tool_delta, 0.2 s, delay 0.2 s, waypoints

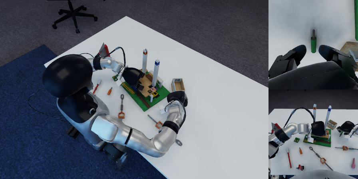R 224 753 436, 38 92 8, -19 -1 98, 25, tips -13 67 129, -13 100 126, -49 43 59. L 23 703 544, 41 86 31, 60 1 -80, 17, tips 6 69 125, 7 94 131, 46 40 57. Camera 794, 0 81 58, 100 0 0

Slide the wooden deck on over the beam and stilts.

R500499500498501501506t500501500i500499500 L509500505500500500483t500500500i500500500
